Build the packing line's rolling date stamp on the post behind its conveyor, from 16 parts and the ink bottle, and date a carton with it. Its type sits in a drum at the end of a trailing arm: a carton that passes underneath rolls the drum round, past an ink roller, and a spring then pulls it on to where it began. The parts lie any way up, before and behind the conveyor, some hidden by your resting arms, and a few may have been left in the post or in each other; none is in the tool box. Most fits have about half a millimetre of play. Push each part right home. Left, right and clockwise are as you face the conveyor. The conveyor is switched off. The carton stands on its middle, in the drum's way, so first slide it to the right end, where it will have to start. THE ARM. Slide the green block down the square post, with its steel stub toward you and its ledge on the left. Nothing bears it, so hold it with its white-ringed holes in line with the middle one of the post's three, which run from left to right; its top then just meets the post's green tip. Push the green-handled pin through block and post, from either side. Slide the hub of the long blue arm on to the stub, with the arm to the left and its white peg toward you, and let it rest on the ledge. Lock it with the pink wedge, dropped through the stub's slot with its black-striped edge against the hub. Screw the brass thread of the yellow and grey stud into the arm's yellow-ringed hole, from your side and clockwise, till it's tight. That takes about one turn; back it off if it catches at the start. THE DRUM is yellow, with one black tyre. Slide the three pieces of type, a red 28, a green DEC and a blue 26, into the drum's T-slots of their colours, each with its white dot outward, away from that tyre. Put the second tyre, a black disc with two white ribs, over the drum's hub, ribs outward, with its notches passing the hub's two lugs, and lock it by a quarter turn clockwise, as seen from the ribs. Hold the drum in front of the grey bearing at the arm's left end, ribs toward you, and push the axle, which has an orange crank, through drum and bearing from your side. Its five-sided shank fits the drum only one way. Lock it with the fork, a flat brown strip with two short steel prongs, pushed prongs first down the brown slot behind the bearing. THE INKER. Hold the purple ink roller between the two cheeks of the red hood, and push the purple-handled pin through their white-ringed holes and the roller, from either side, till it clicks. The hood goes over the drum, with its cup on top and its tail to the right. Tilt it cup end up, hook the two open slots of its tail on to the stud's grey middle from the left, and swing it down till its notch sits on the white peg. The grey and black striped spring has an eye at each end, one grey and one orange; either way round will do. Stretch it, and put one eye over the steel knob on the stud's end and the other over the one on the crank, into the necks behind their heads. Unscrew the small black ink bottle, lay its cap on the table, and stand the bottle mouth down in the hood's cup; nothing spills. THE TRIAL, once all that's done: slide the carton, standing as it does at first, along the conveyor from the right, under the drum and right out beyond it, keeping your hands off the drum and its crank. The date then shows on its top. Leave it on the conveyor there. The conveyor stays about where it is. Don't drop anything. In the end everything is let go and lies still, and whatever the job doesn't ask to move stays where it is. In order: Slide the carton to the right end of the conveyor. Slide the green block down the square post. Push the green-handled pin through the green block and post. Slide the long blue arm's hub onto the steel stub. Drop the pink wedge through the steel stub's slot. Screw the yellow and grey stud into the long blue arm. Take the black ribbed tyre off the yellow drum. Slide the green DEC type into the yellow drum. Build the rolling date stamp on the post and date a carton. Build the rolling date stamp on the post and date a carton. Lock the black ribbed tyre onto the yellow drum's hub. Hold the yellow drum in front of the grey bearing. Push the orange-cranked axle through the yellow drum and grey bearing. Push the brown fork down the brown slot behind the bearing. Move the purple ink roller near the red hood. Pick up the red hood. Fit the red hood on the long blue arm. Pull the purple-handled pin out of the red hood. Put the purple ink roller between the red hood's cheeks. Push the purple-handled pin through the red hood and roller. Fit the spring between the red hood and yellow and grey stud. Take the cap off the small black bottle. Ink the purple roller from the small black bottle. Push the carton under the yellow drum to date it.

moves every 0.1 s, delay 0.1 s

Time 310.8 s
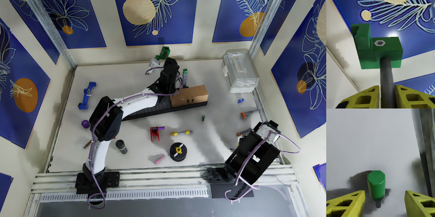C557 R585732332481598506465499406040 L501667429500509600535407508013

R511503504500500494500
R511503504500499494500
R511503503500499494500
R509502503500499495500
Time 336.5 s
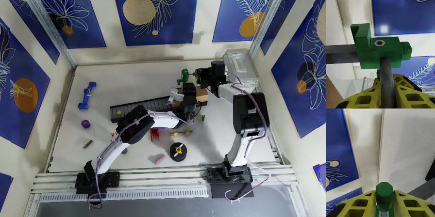C557 R538696431457548577509587451016 L527694415506499600501400499013

R493501498
R493501498
R493501498
R493501498
R493501498
R494501498
R495501499
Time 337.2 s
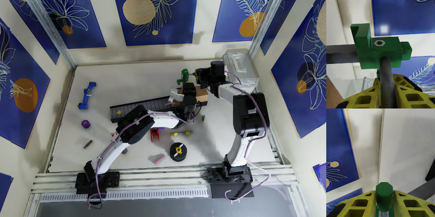C557 R538696431458548577509587451016 L527694415506499600501400499013

R495501499
R495501499
R489501497499497501490
R483500495499495501490 L500499500500500501490
R480500494498494502490 L500498500
R476499492498492502490 L500498501499500499490
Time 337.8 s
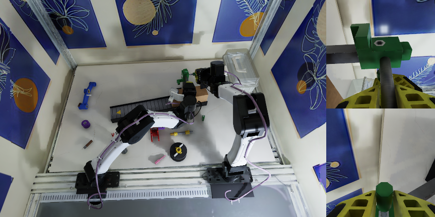C557 R538696431459548577509587451016 L527694415506499600501400499013

R476500492498492503490
R477500492498492503490 L500499500501500498490
R477500492498492503490 L500499500501500499490
R477500492498492503490 L500500500502500500490
R477500492498492503490 L500499500
R477500492498492503490 L500499500500500500490
R480500494498493502490
R483500495498494502490
R486500496498495502490
R488500497498496501490
R491500498498497501490
R493501498499498501490
R493501498
R493501498
R493500498
R493501498
R493501498
R493501498
R492501498
R493501498
R488500496498496501490 L500498500
R483500495498494502490 L500498500500500501490
R479500493498492503490 L500498500
R476499492498491503490 L500497500499500499490
R476499492498491503490 L500498500
R476499492498491503490 L500498500501500498490
R476499492498491503490 L500499500501500499490
R476499492498491503490 L500499500502500500490
R476499492498491503490
R476499492498491503490 L500498500500500499490
R480500494498492503490
R483500495499494502490
R485500496499495502490
R488500497499496502490
R491500497499497501490
R493500498499497501490
R492500498499497501490
R492500498499497501490
R492500498499497501490
R492500498499497501490
R492500498499497501490
R492500498499497501490
R493500498499497501490
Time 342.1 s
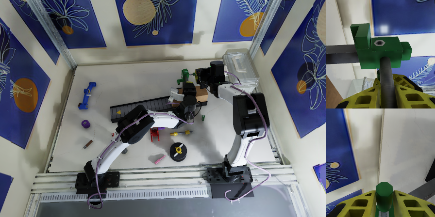C557 R538696431460548578509587451016 L527694415506499600501400499013

R492500498499497501490
R487500496499496502490 L500498500500500500490
R483500495499494502490 L500498500500500501490
R479499493499493503490 L500498500
R476499492499491503490 L500497500499500499490
R477499492499492503490 L500497500
R477499492499492503490 L500498500501500498490
R477499492499492503490 L500499500502500499490
R481500493499492502490 L500501500502500501490
R489501495498493502490 L500500500501501501490
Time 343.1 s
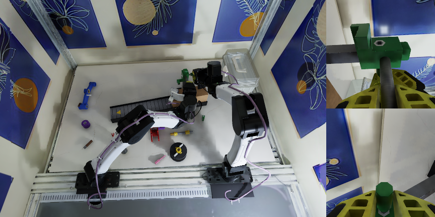C557 R534695430458548577509587451016 L527694415505499600501400499013

R491501495498493502490 L500500500500501500490
R494501496498495502490
R497501497498496502490
R500501498499497501490
R503502499499498501490
R505502500499499501490
R507502501
R507502501
R507502501
R507502501
R506502500
R506502500
R507502500
R506502500
R504502500
R504502500
R504502500
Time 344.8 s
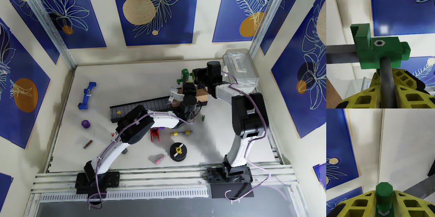C557 R534695430458548577509587451016 L527694415505499600501400499013

R504502500
R503502500 L499500500500499500514
R504502500 L499500500500499500512
R504502500 L500501488500500500510
R504502500 L501507476
R501502500 L500506462
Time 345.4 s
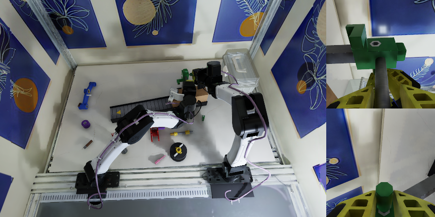C557 R534695430458548577509587451016 L526693414505498600500400498025

R499502499 L501507454
R498502499 L504506459
R497501499 L504506474
R495501499 L501509490499498502500
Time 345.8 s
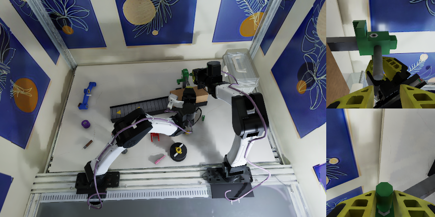C557 R534695430458548577509587451016 L527691403508497600498400497025

R492501499 L498514497498498504500
R490501499500500501490 L498516499497498505500
R482501495500497501490 L499517499497498505500
R476500492500493502490 L499517499497498505500
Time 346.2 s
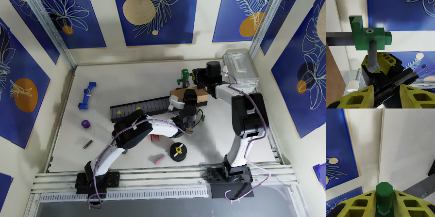C557 R533695430458548577509587451016 L527690401507496600496400496025

R473499490499491503490 L500516499497499505500
R468499487499488505490 L501516499497499505500
R462498484499485506490 L501515499498500505500
R463498485499485506490 L501514499498500505500
